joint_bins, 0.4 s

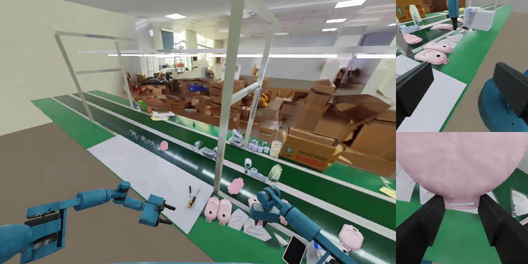R joints 129 -83 51 56 28 -86 -144, 486 -382 69, 0 0 -100, -16 -99 0, 38. L joints -127 -73 165 -42 -142 57 123, 474 139 169, -8 -93 -36, -100 8 0, 68. Torso joints 420. Base. Camera 53 -4 949, 87 0 -50, 0 -100 1

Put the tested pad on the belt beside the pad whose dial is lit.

128 128 128 128 128 128 128 0 128 128 128 128 128 128 128 239 128 140 118 131
